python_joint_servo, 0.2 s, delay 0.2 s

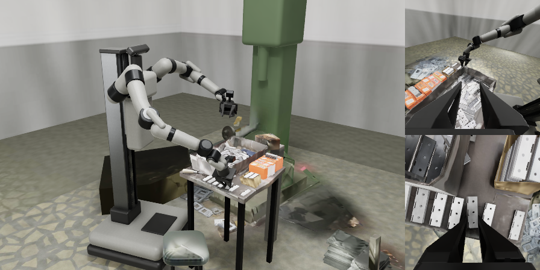R joints -42 30 -48 -61 -3 9 -56, 548 -157 14, 11 40 -91, 99 -10 7, 22. L joints -37 76 -49 -103 62 -15 -62, 432 168 259, 14 -96 -23, -98 -17 9, 36. Camera 985 -1639 832, -34 88 -34, 93 36 0
right.servo_j([-0.726, 0.519, -0.842, -1.066, -0.052, 0.151, -0.973])
right.gripper.move(0.022)
left.servo_j([-0.652, 1.325, -0.862, -1.799, 1.079, -0.263, -1.089])
left.gripper.move(0.036)

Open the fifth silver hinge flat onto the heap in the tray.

right.servo_j([-0.741, 0.515, -0.838, -1.065, -0.052, 0.163, -0.994])
right.gripper.move(0.015)
